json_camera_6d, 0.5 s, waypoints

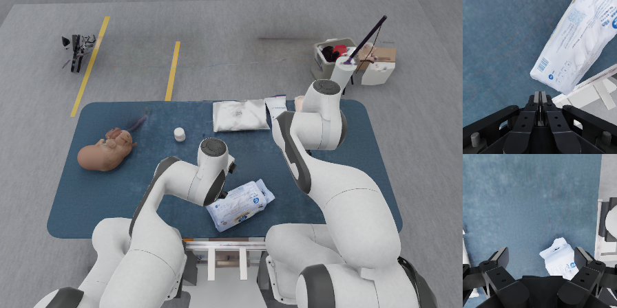R 243 -8 978, 1 50 87, -4 87 -50, 85. L -75 148 1005, -8 51 86, 84 50 -21, 1. Camera 1160, -1 -48 -88
{"right": {"position": [0.243, -0.008, 0.978], "rotation": [0.999, 0.033, -0.025, -0.041, 0.866, -0.498], "gripper": 0.085}, "left": {"position": [-0.075, 0.148, 1.005], "rotation": [0.534, -0.701, 0.472, 0.841, 0.496, -0.214], "gripper": 0.001}}

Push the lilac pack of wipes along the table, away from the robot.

{"right": {"position": [0.243, -0.008, 0.978], "rotation": [0.999, 0.033, -0.025, -0.041, 0.866, -0.498], "gripper": 0.085}, "left": {"position": [0.018, 0.240, 1.014], "rotation": [0.009, -0.840, 0.542, 0.993, 0.073, 0.095], "gripper": 0.000}}
